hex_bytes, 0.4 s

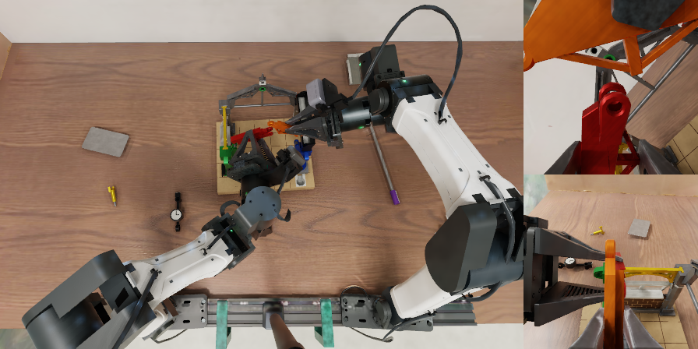R 60 540 287, -95 32 -6, -6 -1 100, 10. L -12 579 278, -3 8 100, 58 81 -5, 34. Camera 784, 0 94 33, 100 0 0

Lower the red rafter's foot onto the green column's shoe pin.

7F47F9800800800800FFF7FA7FD7FF800800800FFF
